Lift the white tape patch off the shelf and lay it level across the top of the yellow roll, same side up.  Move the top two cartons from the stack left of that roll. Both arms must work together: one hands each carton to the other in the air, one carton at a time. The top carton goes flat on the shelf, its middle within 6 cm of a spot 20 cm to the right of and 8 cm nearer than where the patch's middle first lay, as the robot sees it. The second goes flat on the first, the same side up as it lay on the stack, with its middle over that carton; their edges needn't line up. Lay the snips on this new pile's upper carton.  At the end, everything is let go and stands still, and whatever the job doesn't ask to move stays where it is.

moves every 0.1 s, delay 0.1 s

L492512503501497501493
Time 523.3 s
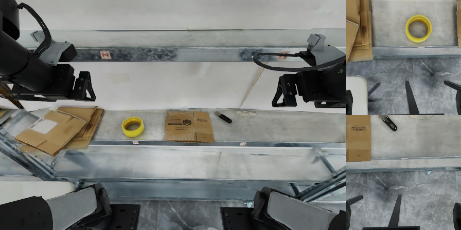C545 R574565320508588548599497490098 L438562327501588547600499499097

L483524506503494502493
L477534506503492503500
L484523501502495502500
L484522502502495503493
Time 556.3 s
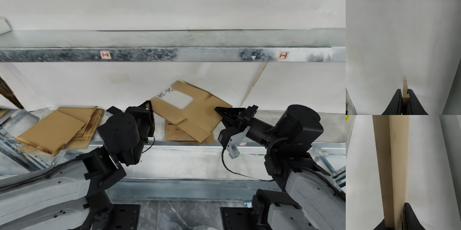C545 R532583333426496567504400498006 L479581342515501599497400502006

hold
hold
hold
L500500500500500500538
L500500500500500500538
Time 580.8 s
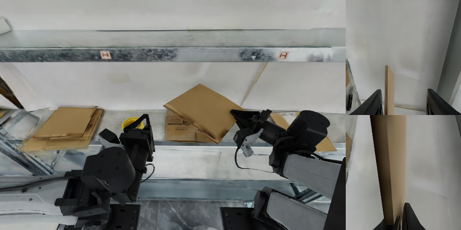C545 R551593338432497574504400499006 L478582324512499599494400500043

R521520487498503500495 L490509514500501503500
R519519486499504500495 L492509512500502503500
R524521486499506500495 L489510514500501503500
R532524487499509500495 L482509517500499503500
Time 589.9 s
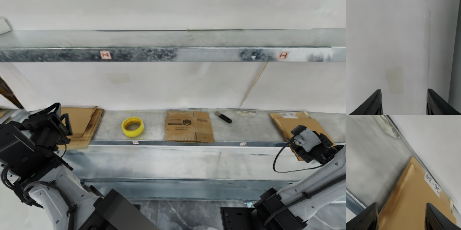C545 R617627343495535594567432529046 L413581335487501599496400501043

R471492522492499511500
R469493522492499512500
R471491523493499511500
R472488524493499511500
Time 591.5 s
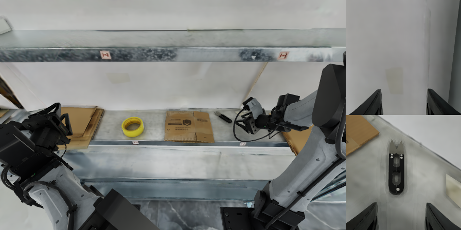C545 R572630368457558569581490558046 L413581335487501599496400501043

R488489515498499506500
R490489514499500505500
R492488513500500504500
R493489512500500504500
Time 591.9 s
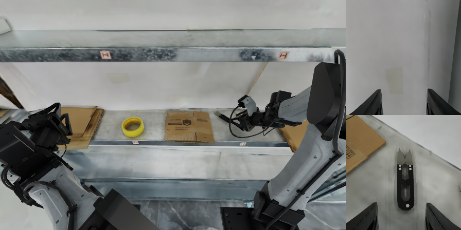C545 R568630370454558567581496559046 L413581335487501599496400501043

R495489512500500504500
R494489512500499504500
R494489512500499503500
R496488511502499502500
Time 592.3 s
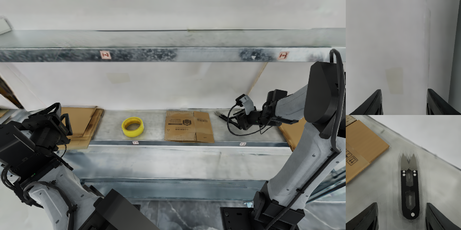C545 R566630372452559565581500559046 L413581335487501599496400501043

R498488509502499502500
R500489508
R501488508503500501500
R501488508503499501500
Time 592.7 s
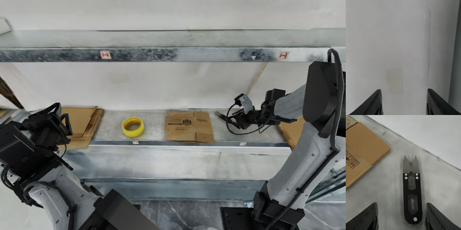C545 R566630372452559565581501559046 L413581335487501599496400501043

R501488508503499501500
R500490507503499501500
R499493504
R499496501
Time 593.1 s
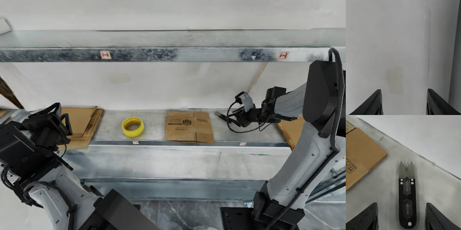C545 R566628374452558566580500559046 L413581335487501599496400501043

R499497501
R500498501
hold
hold
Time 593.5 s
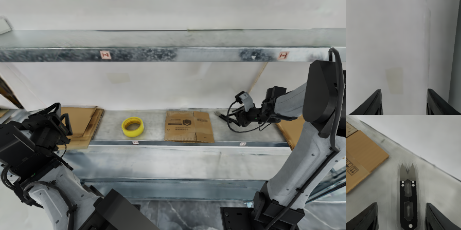C545 R566627374451557566580500560046 L413581335487501599496400501043

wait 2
R498508506502501501500
R495514511504501503500
R493521508502501504500
R490526501498501506500
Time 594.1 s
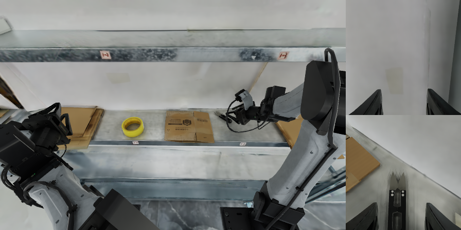C545 R566628380451551571581495559046 L413581335487501599496400501043

R491524498497501505500
R491524495496501505500
R492523493496500504500
R493520492495500504500
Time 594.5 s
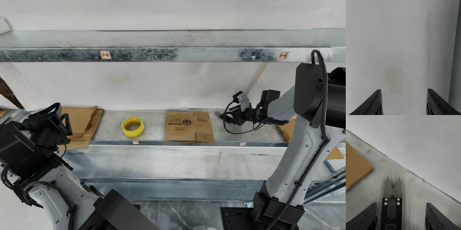C545 R565632382450548572581496558046 L413581335487501599496400501043

R493520491495500503500
R493519492496500502500
R493520492497500501500
R494520491496500501500
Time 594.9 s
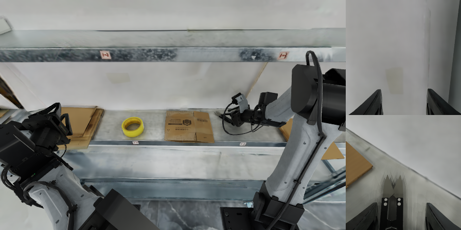C545 R564634383450547572581497558046 L413581335487501599496400501043

R495518490495500501500
R496515490496500501500
R496513491496500501500
R496513491496500501500
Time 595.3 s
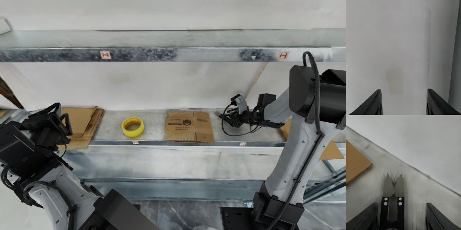C545 R564635382449548572581498559046 L413581335487501599496400501043

R496512491496500501500
R497510492497500501500
R498507495
R499503498
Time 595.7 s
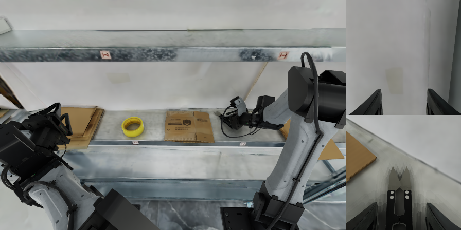C545 R563638381449549570581500559046 L413581335487501599496400501043

hold
hold
hold
hold
R500500500500500499460
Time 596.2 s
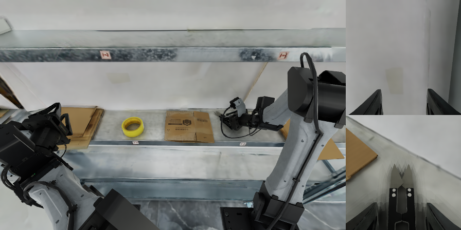C545 R563638380449549570581501559046 L413581335487501599496400501043

R500500500500500499460
R500500500500500499477
R501500500500500500482
R501500500500500499482
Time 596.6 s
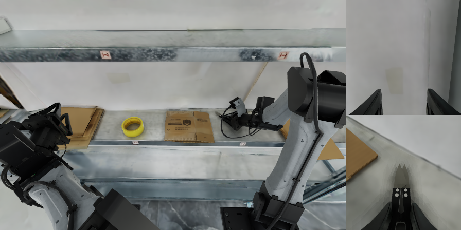C545 R563638380449549570581501559019 L413581335487501599496400501043

R501500500500500499482
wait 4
R501484496
R501469493
R515464492502504499490
R530462495506508498490
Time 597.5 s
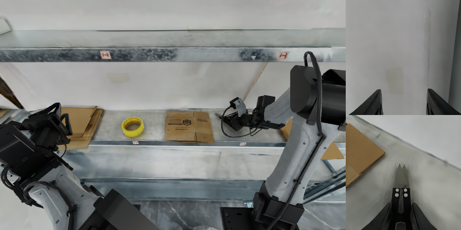C545 R563634377449552569582504558019 L413581335487501599496400501043

R530471496506508499490
R537479493504510499490
R539483492503510500490
R544483491503512499490
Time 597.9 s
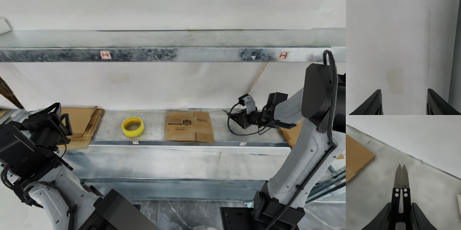C545 R574630374457552574588504548019 L413581335487501599496400501043

R546482492504512499490
R546483491504513499490
R547484491504513499490
R533485494504509499490
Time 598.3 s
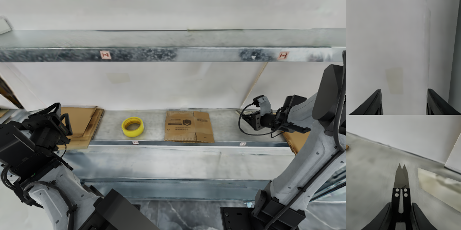C545 R588629371468552579594503535019 L413581335487501599496400501043

R533485494504509498490
R537485493504511498490
R546484491504514498490
R535485494504511499490
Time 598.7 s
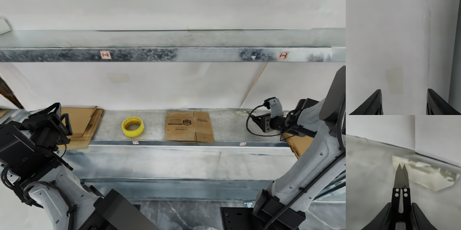C545 R598629369476553582596503526019 L413581335487501599496400501043

R536484495504511499490
R540484494504512499490
R549484492504514498490
R539484496504511498490
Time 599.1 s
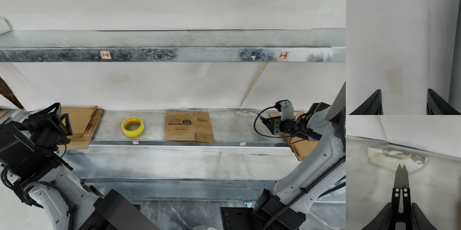C545 R609630364487553584599503513019 L413581335487501599496400501043

R540483498505511498490
R545483498505512497490
R554484495505514498490
R543487497504511498490
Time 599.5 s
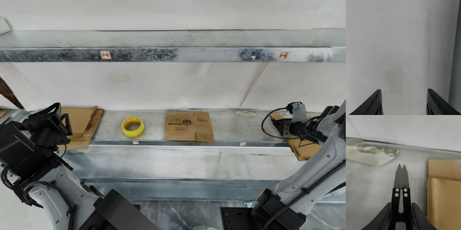C545 R619628362496552585600502503019 L413581335487501599496400501043

R542491496503511499490
R544492495503512499490
R552492493503514499490
R551493492503514498490
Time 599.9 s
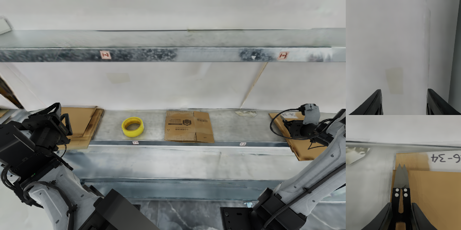C545 R630628359506552585600501492019 L413581335487501599496400501043

R546495493503512498490
R540496494503510499490
R532494496503508499490
R523497499503505499490
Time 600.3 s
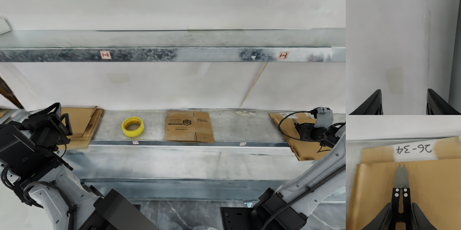C545 R639630356514553584598501482019 L413581335487501599496400501043

R517500502504503498490
R515503502503502498490
R513500501503502499490
R512499500503502499490
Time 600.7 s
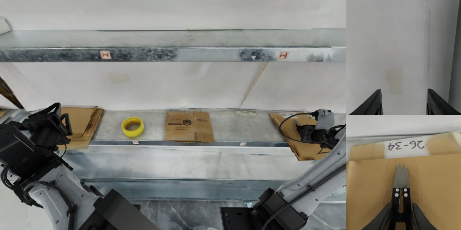C545 R641633356515552584598500482019 L413581335487501599496400501043

R512499501503502499490
R511502500503502500490
R511503500502502500490
R510502499502502500490
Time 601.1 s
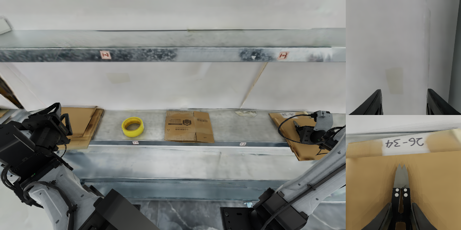C545 R641635357516552584598500482019 L413581335487501599496400501043

R510499499503502500490
R510498499503502500490
R509498499502502500490
R509498499502502500490
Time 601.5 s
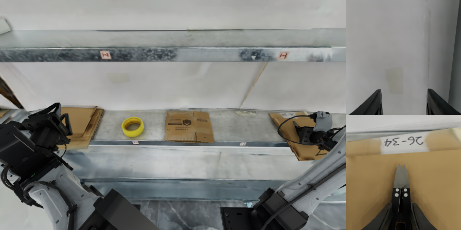C545 R641635357516551584598500482019 L413581335487501599496400501043

R509498499502502500490
R508498499
R506498500
R504498500
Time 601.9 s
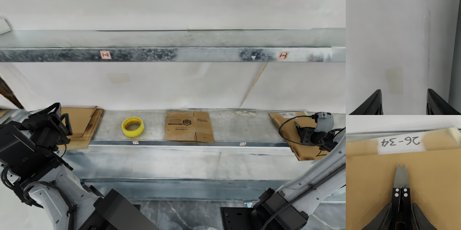C545 R643635356517550585598501480019 L413581335487501599496400501043

R503498501
R502498501
R502498501
R501498501
R501498501
R501498501
R501498501
hold
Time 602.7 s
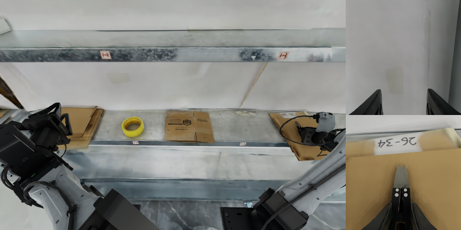C545 R644635356517550585598500480019 L413581335487501599496400501043

hold
hold
R499499500500500500522
R500499500500500500522
R499499500500500500518
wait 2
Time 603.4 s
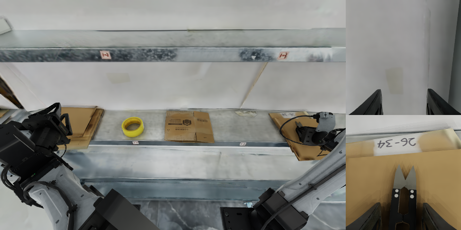C545 R644635357517550585598500480040 L413581335487501599496400501043

hold
R499485496500500500505
R498470492500500500505
R491462498500504499506
R486459507501508495500
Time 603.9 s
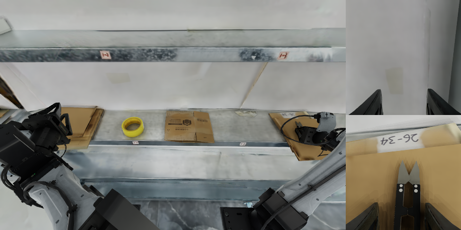C545 R644628355520550584597500477047 L413581335487501599496400501043

R473474513499513498505
R460492518497516502500
R471503510496514504500
R475505507497517503500
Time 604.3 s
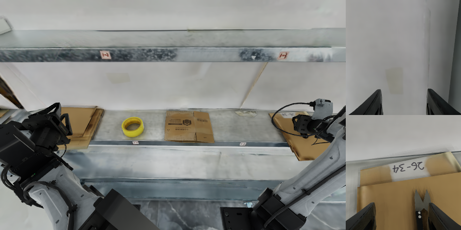C545 R634623362527550582595498470050 L413581335487501599496400501043

R473504508498520501500
R473503507498518501500
R471503507498519502506
R473503506499521501506
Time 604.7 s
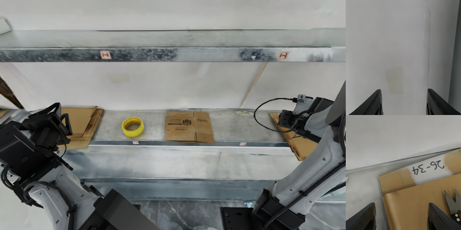C545 R626624368538552577590498457053 L413581335487501599496400501043

R475503504500519500500
R474504503501520500500
R473505501501522500500
R475506500501519500500
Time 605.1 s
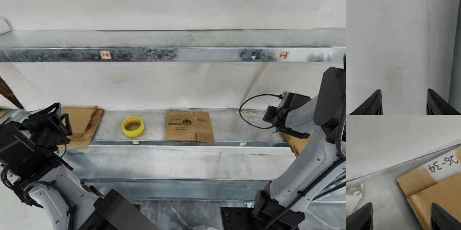C545 R615624374549551571583498444055 L413581335487501599496400501043

R475508499501520499506
R474513499501522499506
R474515499500520499500
R475513501502520497500
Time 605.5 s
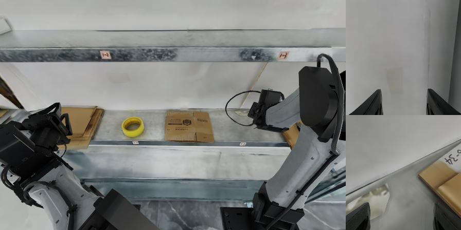C545 R602627377560549563573498432061 L413581335487501599496400501043

R478506505504521496500
R476506506504520496500
R487504501503516496500
R491502499504515496505
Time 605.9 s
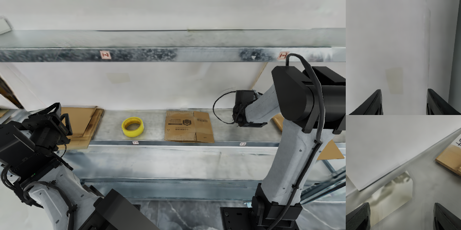C545 R595629381569546556563499423062 L413581335487501599496400501043

R492503499503513496505
R487504501502511496500
R489504500502509496500
R491503500502508496500
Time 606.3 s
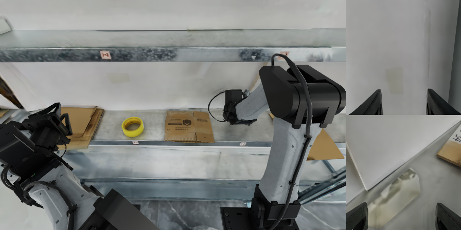C545 R591630383575543551557499418065 L413581335487501599496400501043

R493503499501507496500
R492504499500507497500
R492503499500506497500
R492503499501506497500
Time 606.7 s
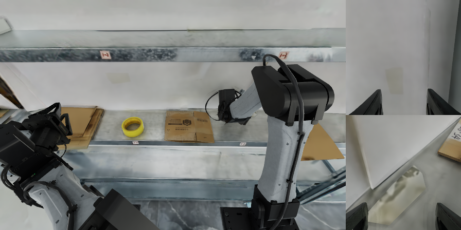C545 R589630384577541548553499415065 L413581335487501599496400501043

R493503498501505497500
R496503497500504497500
R498503496499503497500
R499503496499502497500
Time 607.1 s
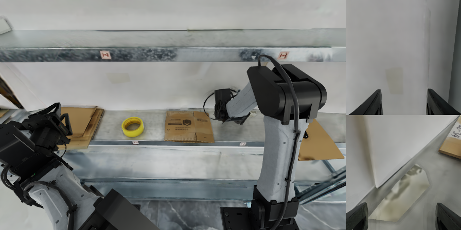C545 R588630384579540547550501414065 L413581335487501599496400501043

R498503496498502497500
R498504496498501498500
R498502498
hold
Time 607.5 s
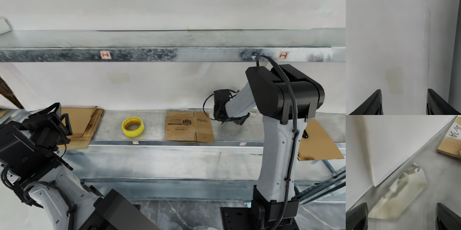C545 R587631383580539545550499413065 L413581335487501599496400501043

hold
hold
hold
hold
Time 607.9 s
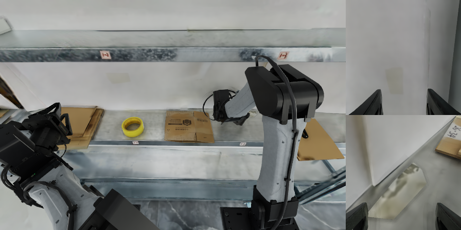C545 R587631383581539545549498413065 L413581335487501599496400501043

R502504507
R504507514
R506510517
R508509516
R507506513
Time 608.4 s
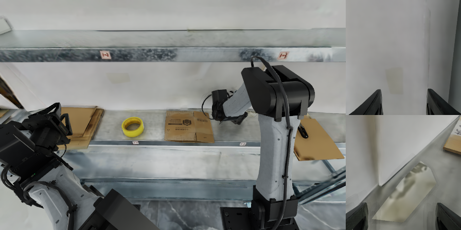C545 R587634388580539545549499413065 L413581335487501599496400501043

R508506509
R508507506
R507508504
R506509503
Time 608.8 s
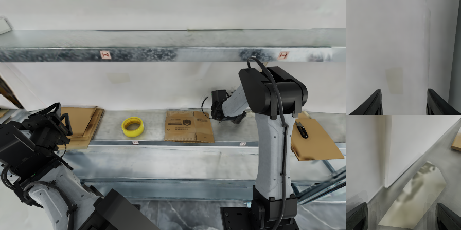C545 R588636390580538545549499413065 L413581335487501599496400501043

R506509503
R506509503
R506507502
R506503502
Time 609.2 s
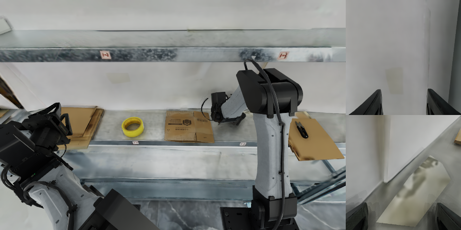C545 R588638390580538545549499413065 L413581335487501599496400501043

R506502501
R506502501
R506502501
R506503501
R504502501
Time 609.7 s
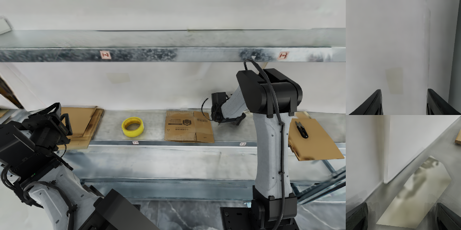C545 R589638390580538545549499413065 L413581335487501599496400501043

R502502501
R500502500
R500502500
R500502500
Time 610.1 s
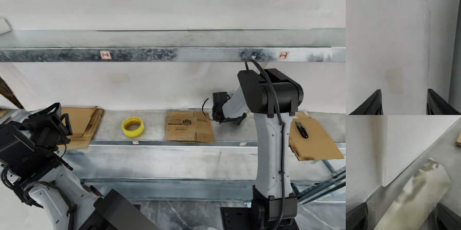C545 R589638391580538546550499413065 L413581335487501599496400501043

R500502500
R500502499
R500502499
R500502499
R500502499
R500502499
R500502499
R500502499
R500502499
R500502499
R500502499
R500502499
R500502499
R500502499
R500502499
R500502499499500500495
R500502499499500500495
R500501499499500499495
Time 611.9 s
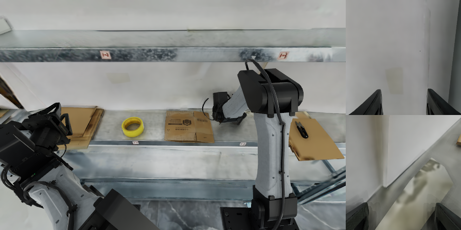C545 R589638391580539546550500413061 L413581335487501599496400501043

R500501499499500499495
R500501499499500500495
R499501499499500500495
R499501500500500500495
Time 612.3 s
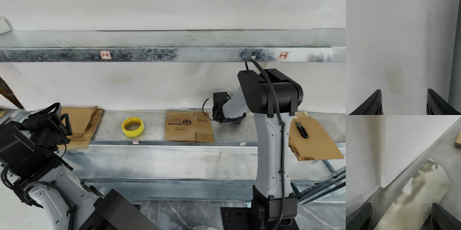C545 R590638390581538545549499413056 L413581335487501599496400501043

R499501500500500500495
R498501501500499501495
R498501501500499501495
R497501501500499501495
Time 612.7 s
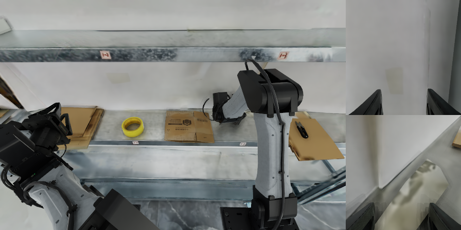C545 R590638390581537544549498413051 L413581335487501599496400501043

R498501501500499501495
R498501501500499501508
R498501501
R497501501
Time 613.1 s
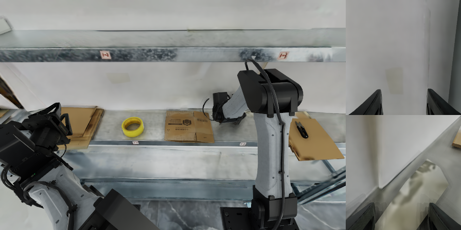C545 R590638390581537544549498413051 L413581335487501599496400501043

R497501501
R498501501
R498501501
R498501501
R498501501
R498502501
R499492500
R499483498
R500479498
R500474498
R500471498
